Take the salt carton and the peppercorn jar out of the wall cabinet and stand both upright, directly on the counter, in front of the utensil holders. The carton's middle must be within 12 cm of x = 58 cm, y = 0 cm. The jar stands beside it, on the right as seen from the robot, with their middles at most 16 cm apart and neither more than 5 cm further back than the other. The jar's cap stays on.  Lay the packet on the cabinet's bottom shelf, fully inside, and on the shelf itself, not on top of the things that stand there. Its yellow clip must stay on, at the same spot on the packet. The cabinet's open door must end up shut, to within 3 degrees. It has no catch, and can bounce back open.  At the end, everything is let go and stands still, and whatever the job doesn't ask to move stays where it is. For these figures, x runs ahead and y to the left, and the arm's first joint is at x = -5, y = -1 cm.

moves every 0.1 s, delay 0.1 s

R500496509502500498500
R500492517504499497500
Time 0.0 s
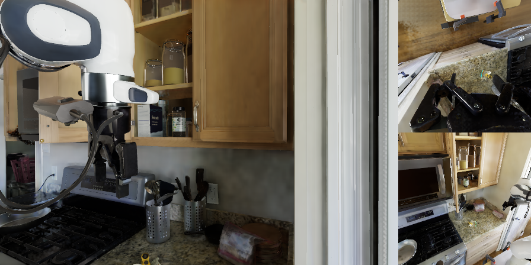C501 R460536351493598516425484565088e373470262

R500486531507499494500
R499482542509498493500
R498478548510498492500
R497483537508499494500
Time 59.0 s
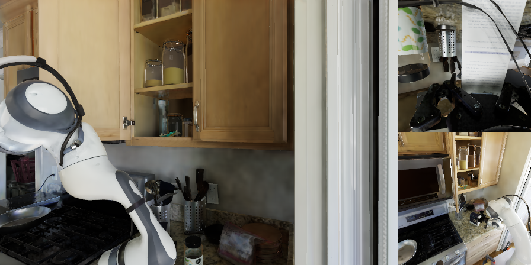C501 R465603439496498600400500496088e410499362

R499509501
R501505502
R501503502
R502501502
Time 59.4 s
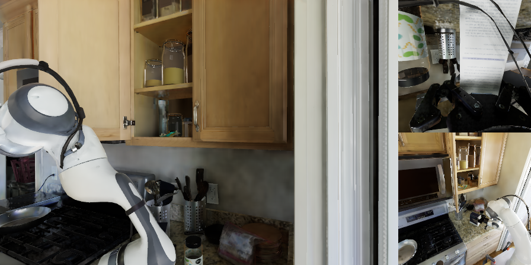C501 R464605438496499600400500496088e410500363

hold
R500500496
R500500491
R500497476499500500500
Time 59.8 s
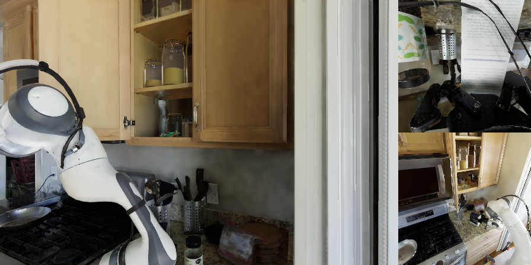C501 R465605439496500600400500496088e410500363

R501495462497500500500e494492496
R497484450493498500500e485476487
R492472444490497500500
R482454456488495499491
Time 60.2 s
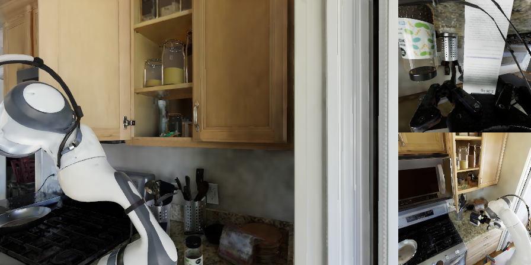C501 R467606431495506600400501495088e408498362

R473440470487494499491
R462428489486492499483e463416419
R454421501487490500491e472415398
R459441502492492501483
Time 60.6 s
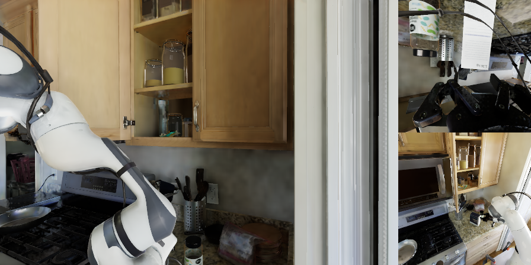C501 R464592424489523597401505487073e398483351

R458444503492491502491
R459445501491490501492
R457439503489488501491
R465443505494490502490e578479372
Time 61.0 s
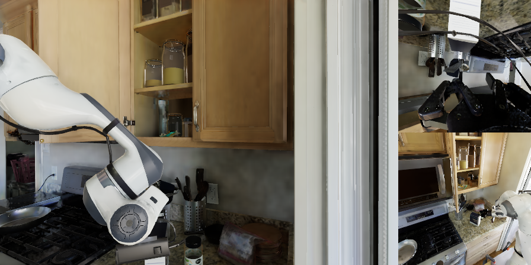C501 R455578427482539590402505478059e395468327

R464429510497489503493e575493382
R461417512498489503490
R471432507501491501490
R471432506500492500492
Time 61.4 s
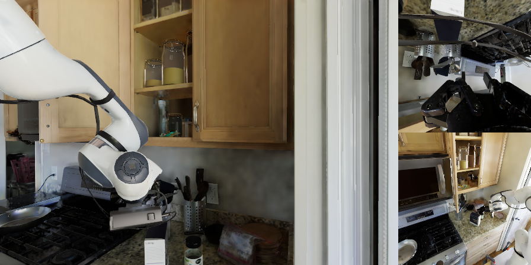C501 R445563431473549583405501469044e409463301

R465439500497495499494
R456440498494497498494
R446442494495502498491
R440447488497506499500
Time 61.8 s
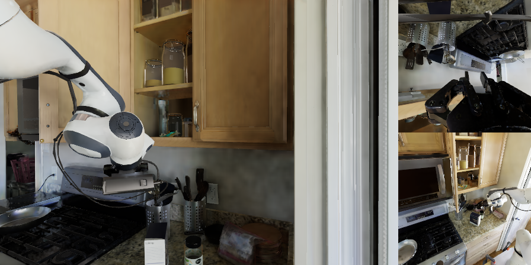C501 R436544435471552580406500467034e412463287

R437453480498511499492
R437457474499514499500
R437459471500516499493
R439461470499516498500
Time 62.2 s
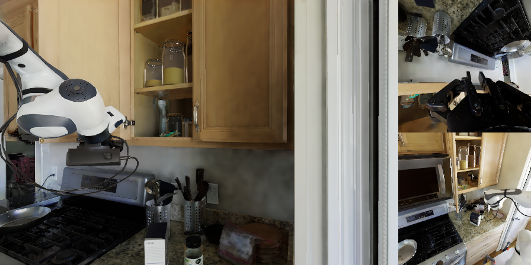C501 R417527435482554582402498480025e403464276

R441463471499517498494
R445465472498518497500
R448467472497519497493
R449469472496520497500
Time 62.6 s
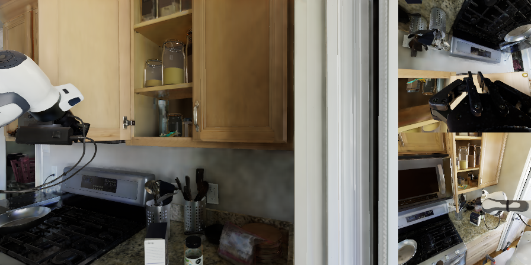C501 R398513431494552585400497494019e385466267

R452469472495520497493
R454467474495521496500
R455465476495522496493
R455464477495523496500
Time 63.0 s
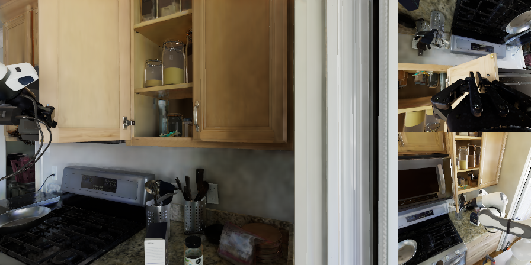C501 R378499426507552585401495511011e358478258

R457465481495524495494
R458464484495525495500
R463466496495526496494e449532535
R467466507495527496500e456519551
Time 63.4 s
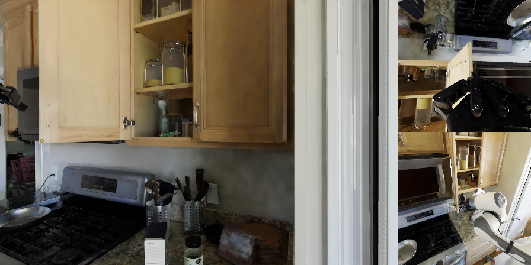C501 R356484419525553581405495532004e337494257

R474468525495529497500
R480469540495529498500
R493473550494528498500
R503477554494525499500
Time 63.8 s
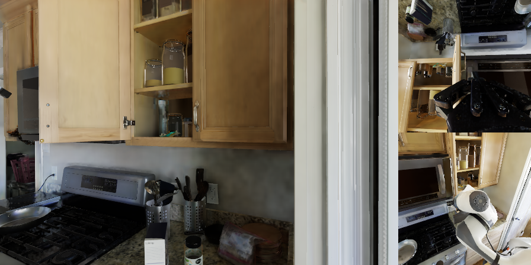C501 R343474424543553573415496553000e327499272

R510481548494521500500
R520484538494517500500
R525488528494514501500
R527492520495512501500
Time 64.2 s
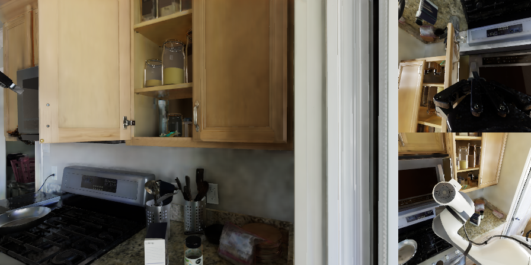C501 R342469437555553564425497566000e323497293

R526495516495510501500
R523498511495509501500
R522501508495508500500
R522502506495507500500
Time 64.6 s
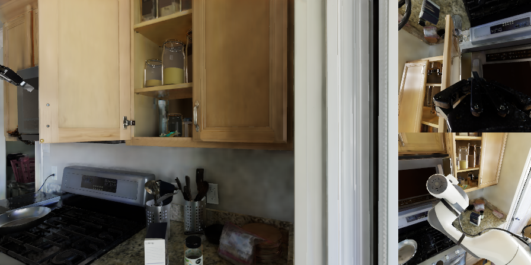C501 R347465443559555559431497572000e326494304

R522503505495507500500
R522504505495507500500
R523504505495506499500
R523504505495506499500
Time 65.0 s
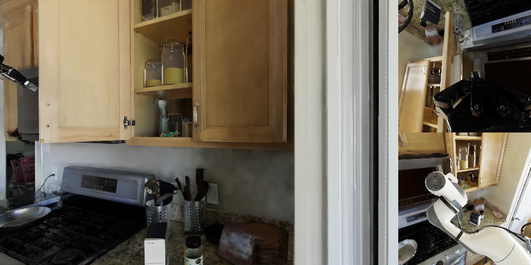C501 R349465444560555558432496574000e327493307

R521504503495506499500
R519505502495505500500
R517505500495505500500
R515505500495505500500
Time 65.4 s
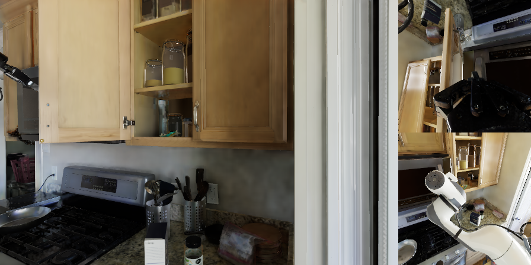C501 R351464446561555557433497575000e327493308

R515505499495505499500
R515505500496505499500
R513504501497504499500
R509502501498502500500
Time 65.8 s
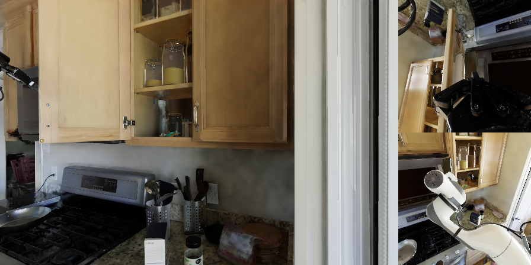C501 R352465445562556554435499576000e328493309

R504501500
hold
R498500498
R498501499
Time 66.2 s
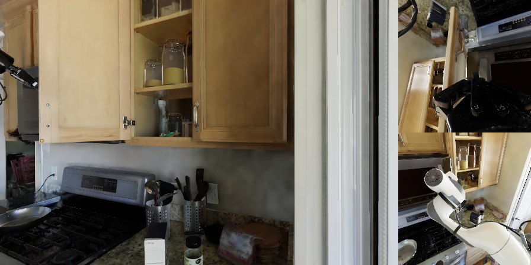C501 R355465446563557552437500577000e329492311

R498501499
R499502499
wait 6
R502501499
R502501499
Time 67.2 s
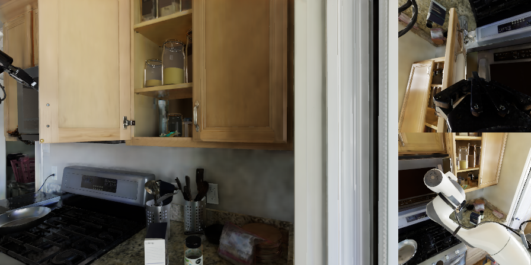C501 R354466446563557552436500577000e329492311

R502501499
hold
hold
hold
hold
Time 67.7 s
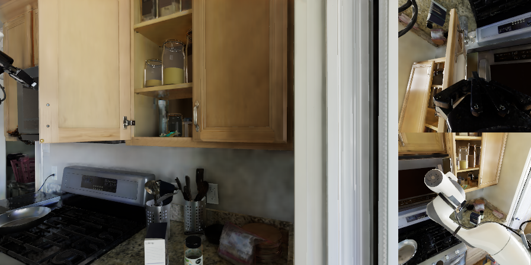C501 R354466446563558552436500577000e329492311

R501498500
R501498500
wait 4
R505500499
R509500497
R521500491
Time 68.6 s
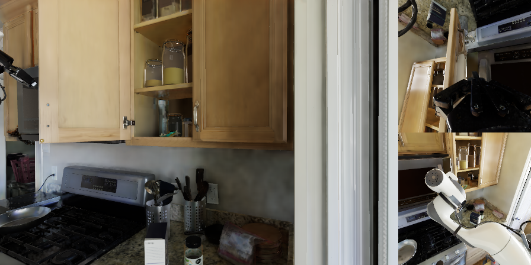C501 R355466445563558552436500577000e329492310

R530500487500500498500
R538501482
R542502478
R532503483499499497500
